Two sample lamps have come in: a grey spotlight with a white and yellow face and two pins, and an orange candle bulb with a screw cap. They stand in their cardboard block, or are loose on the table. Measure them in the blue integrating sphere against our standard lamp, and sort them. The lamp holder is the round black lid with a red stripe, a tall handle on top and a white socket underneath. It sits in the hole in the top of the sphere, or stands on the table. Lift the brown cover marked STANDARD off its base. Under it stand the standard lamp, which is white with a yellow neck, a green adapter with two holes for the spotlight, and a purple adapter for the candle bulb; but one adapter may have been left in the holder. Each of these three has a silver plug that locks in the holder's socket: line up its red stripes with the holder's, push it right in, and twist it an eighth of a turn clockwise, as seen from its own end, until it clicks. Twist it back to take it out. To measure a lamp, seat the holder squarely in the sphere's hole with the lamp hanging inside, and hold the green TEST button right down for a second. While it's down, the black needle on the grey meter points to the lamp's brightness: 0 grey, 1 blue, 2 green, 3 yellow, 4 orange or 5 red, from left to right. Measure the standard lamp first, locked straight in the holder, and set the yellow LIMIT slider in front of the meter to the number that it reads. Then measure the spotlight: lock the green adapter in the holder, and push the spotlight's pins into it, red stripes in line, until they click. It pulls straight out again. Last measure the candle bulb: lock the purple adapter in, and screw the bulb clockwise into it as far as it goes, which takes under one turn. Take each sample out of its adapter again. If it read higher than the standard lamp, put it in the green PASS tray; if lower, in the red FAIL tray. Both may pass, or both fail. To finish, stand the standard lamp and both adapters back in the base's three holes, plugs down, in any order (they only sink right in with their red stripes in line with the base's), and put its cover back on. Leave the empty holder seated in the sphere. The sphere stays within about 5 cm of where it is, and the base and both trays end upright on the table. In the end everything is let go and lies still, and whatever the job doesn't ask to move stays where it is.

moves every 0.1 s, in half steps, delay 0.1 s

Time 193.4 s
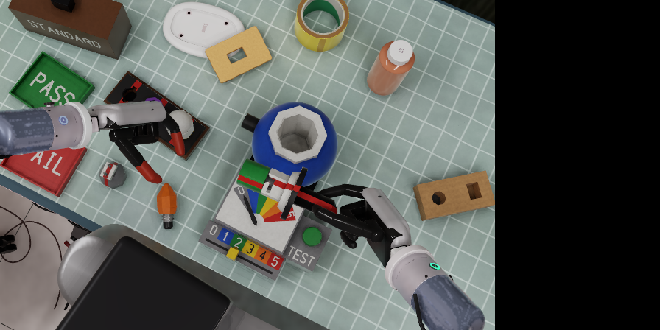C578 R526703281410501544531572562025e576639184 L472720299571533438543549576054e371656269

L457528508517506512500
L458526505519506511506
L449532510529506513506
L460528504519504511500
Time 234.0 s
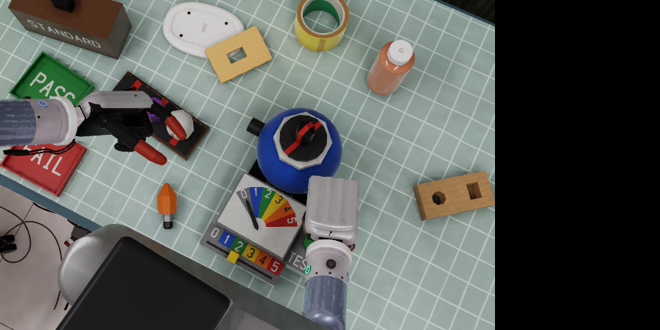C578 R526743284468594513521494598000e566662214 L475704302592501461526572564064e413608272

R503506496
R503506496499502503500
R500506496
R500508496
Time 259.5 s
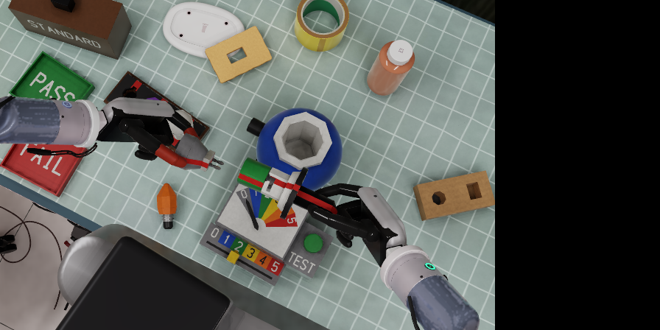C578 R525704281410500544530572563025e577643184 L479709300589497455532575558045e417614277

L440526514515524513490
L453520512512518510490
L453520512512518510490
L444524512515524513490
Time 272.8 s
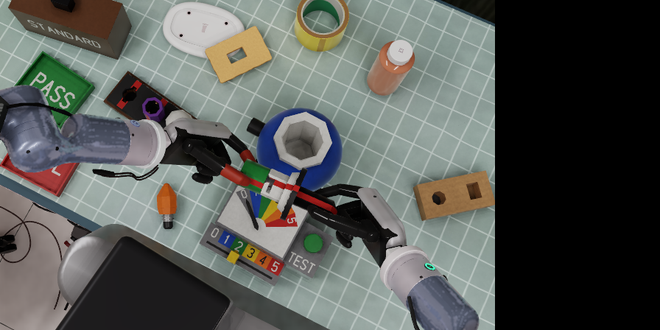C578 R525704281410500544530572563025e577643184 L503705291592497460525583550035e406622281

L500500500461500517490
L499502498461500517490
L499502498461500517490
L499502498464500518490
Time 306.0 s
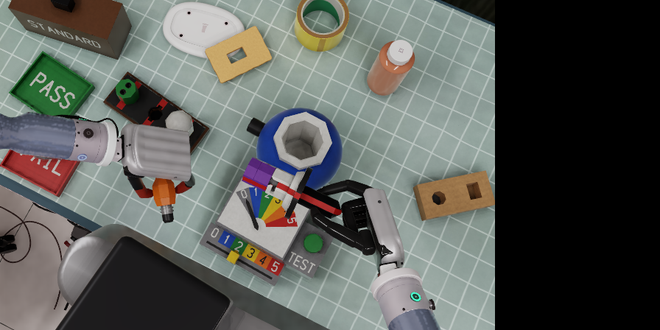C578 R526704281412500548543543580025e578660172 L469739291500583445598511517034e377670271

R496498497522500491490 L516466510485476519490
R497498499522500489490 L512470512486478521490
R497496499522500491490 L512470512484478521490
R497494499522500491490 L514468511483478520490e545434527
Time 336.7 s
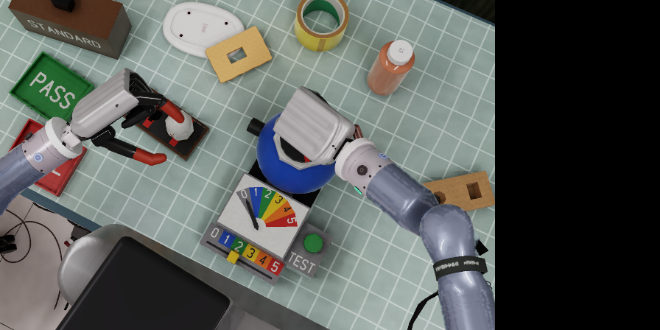C578 R525727310496599510419491558025e565663215 L475699303587505451543444571053e392667283

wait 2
R500500500499500498532
R500500500501500497532
R500500500502500499522
R504502498500500500506
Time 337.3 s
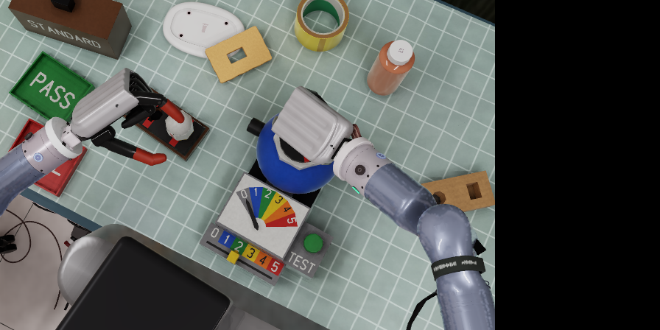C578 R524727310497599510419492558046e565662215 L475699303587505451543444571053e392667283

hold
hold
hold
R498470501
R498440501
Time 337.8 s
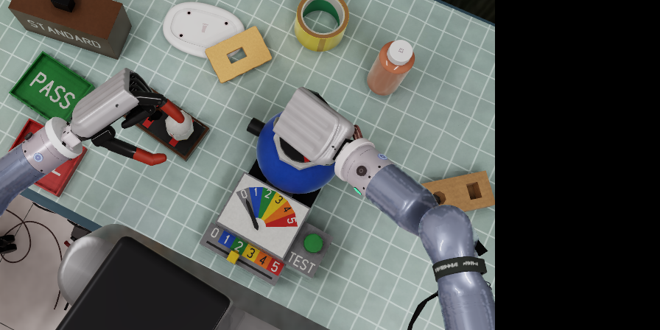C578 R525725310496600509419492559046e565660215 L475699303587505451543444571053e392667283

R501422502502502499500
R503426496
R506454481498516505500
R506480468495530512500
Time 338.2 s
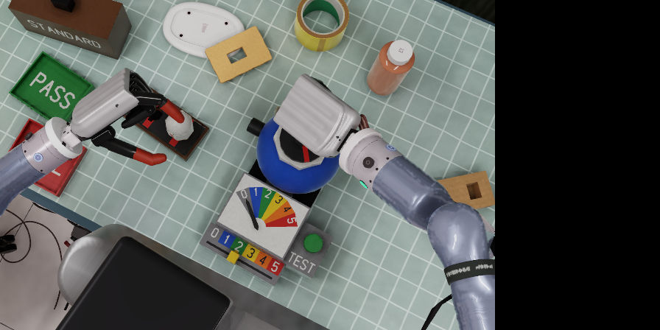C578 R524711309494599509423490563046e567650212 L475699303587505451543444571053e392667283

R513500458494534510500
R514500462494534510500
R512502461495534512500
R512502461495536512500
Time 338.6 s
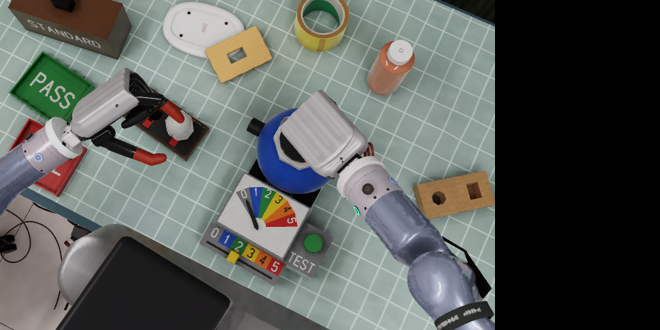C578 R525711300487599506441487580046e570641205 L475699303587505451543444571053e392667283

R514502460495536512500
R513500462495534512500
R510506462495534512496
R510512462495536512500
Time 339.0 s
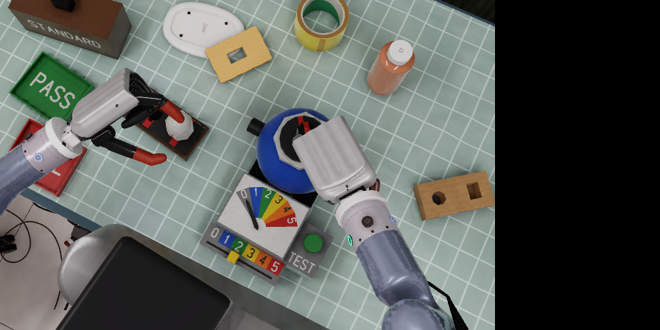C578 R526712293479598506462487591046e569634201 L475699303587505451543444571053e392667283

R509530460493536512500
R509542460493534512500
R506556459493532512485e502530521
R506564463493532512485e502544526
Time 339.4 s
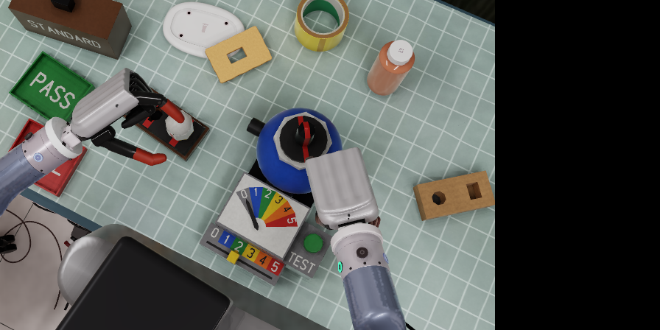C578 R527720284470595507490489599038e569635202 L475699303587505451543444571053e392667283

R505546475496520506500
R503546474495522507489
R507556470494528510488
R504548471495520509500
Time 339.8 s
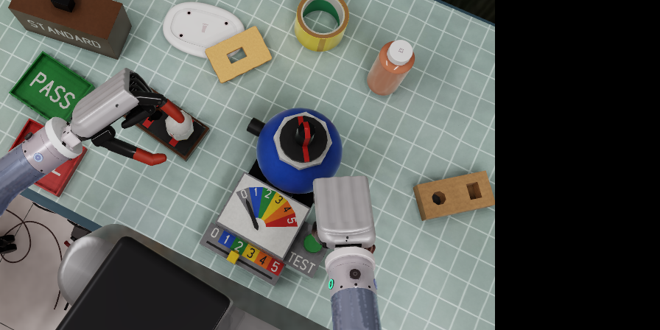C578 R528728279467594510506492600022e570643206 L475699303587505451543444571053e392667283

R505548471495522509492
R505556469495528509491
R502550472495520507500
R502550481496514506495
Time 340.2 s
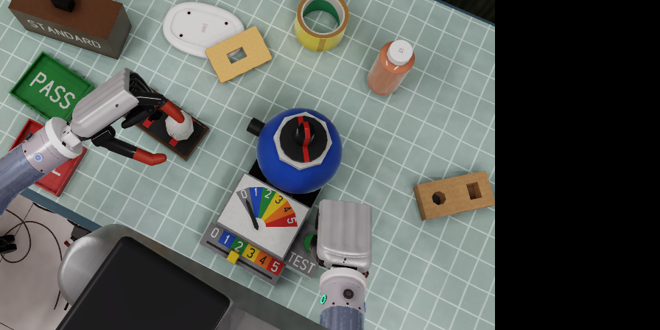C578 R528740272462592512524497597008e570657208 L475699303587505451543444571053e392667283

R505556487498512505495
R504548485497510504500
R502538495
R503536501
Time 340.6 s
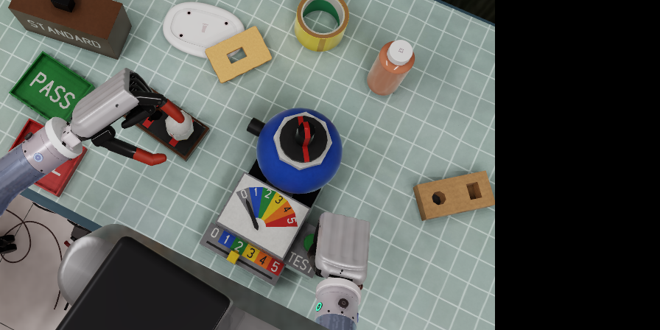C578 R529748271461591514530498595000e569666208 L475699303587505451543444571053e392667283

R501536497
R499528498
R499522498
R499518498
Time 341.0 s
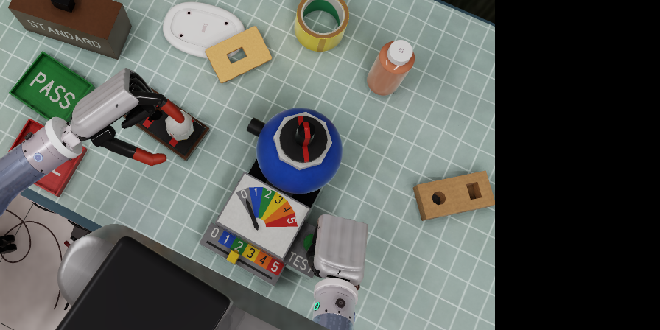C578 R529754271461591514530498595000e568671208 L475699303587505451543444571053e392667283

R499514498
R500514500
R502514499
R501512497
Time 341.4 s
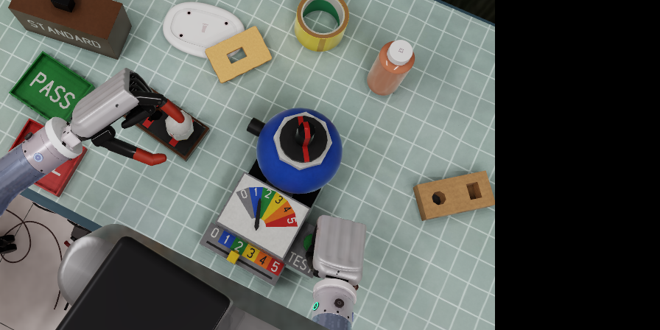C578 R529757271461591514530498595000e568673207 L475699303587505451543444571053e392667283

R501510497
R501512497
R501512497
R501508497
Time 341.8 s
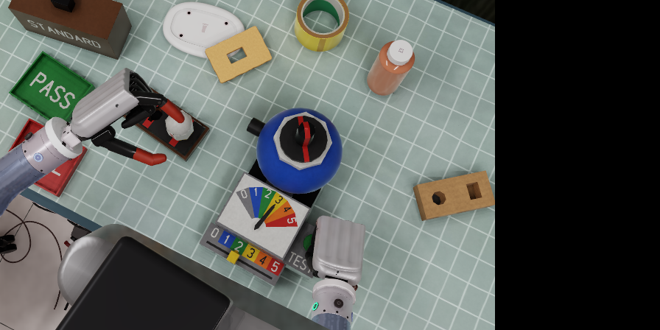C578 R529758271461591515530498595000e567674207 L475699303587505451543444571053e392667283

R501504497
R501504497
R501504497
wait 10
R500466500497500499514
R500428500497500499506
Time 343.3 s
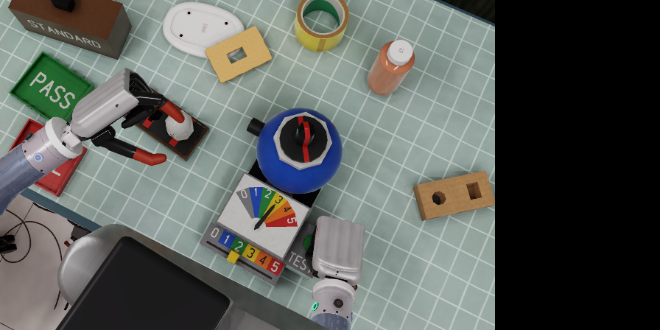C578 R529758270461591514530499595001e567673207 L475699303587505451543444571053e392667283

R498404514501502497500
R500404522502504495505
R495408534501506493515
R494410543497508490511
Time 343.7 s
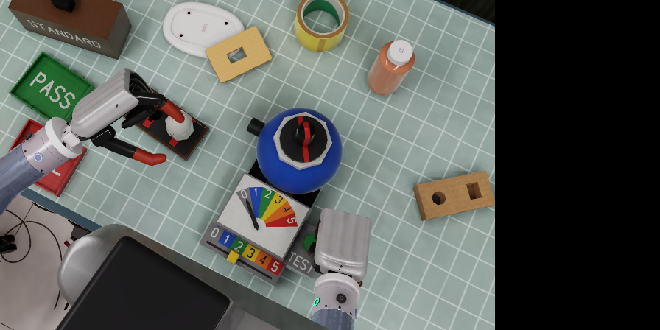C578 R529742272463592512532500595006e567660212 L475699303587505451543444571053e392667283

R491410549497508490519
R491412549499510489516
R491412549498510487522
R488412548496510488517
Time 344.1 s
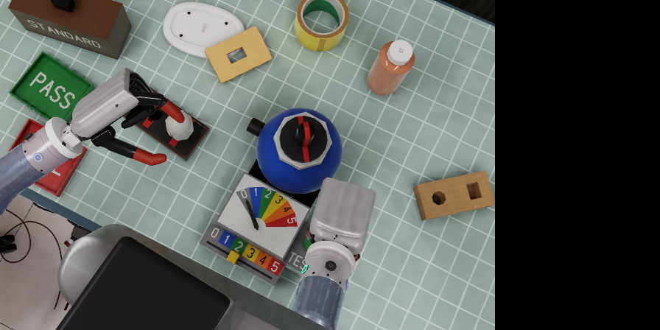C578 R528724281473596510539501592030e558644221 L475699303587505451543444571053e392667283

R488418557496512488516
R487428564496514487511
R485452572494516483510
R481476574494518483508
